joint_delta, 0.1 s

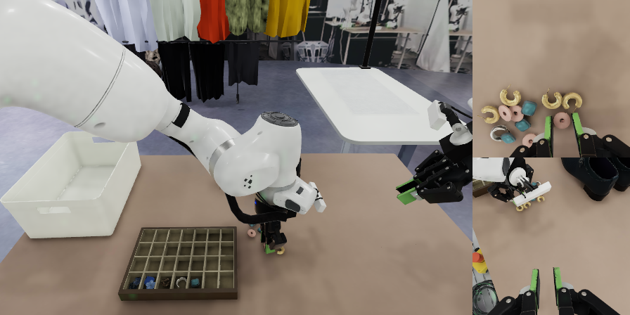R joints -11 -58 -1 -166 37 113 -91, 310 -339 207, 22 53 -82, 92 -38 0, 22. L joints -36 17 -19 -117 10 134 17, 335 -73 18, -1 0 -100, -97 -25 1, 30. Camera -95 4 577, 82 0 -57, 0 -100 0

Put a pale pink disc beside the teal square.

R500500500500500500500499 L498505502500505507496501
